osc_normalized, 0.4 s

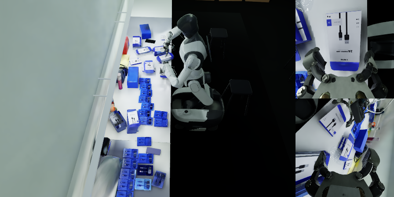R 301 -282 182, 20 80 -57, 46 44 77, 120. L 282 -87 39, 4 -55 -84, -99 8 -10, 119. Camera 324 2261 2208, 5 -66 -75, -100 -7 -1

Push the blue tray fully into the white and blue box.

[0.000, 0.000, 0.000, 0.000, 0.000, 0.000, -1.00, 0.208, 0.203, 0.069, -0.005, 0.000, -0.003, -1.00]
